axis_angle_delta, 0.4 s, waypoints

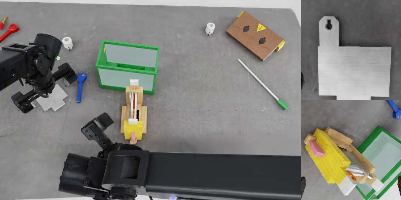R 186 37 161, 68 5 -73, 58 57 57, 91. L 375 256 29, 19 16 -97, 65 -76 1, 103. Camera 1 4 704, 46 -7 -89, -4 -100 5

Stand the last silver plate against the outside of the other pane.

right position: 0.0 0.0 0.0; rotation: -0.67 0.13 0.74 0.1
left position: 0.4 0.4 -1.9; rotation: 0.28 0.26 -0.92 0.6; gripper: 10.4
